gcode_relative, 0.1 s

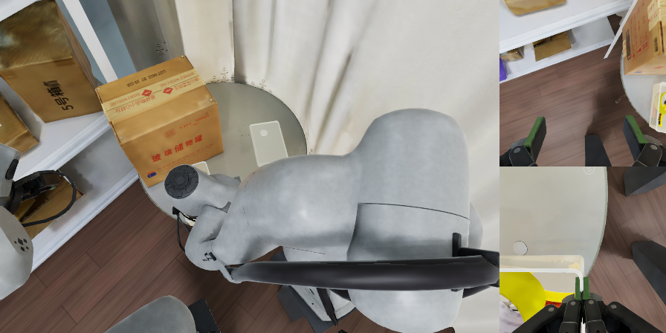R 251 -33 94, 11 -13 -99, -98 16 -13, 4. L 346 280 407, 49 0 -87, 1 -100 1, 90. Camera -84 33 988, 41 -24 -88, -50 -87 0

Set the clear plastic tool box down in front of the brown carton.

T1 G91 G1 X1.9 Y0.1 Z-8.3 A0.1 B0.1 C2.6 S0.0
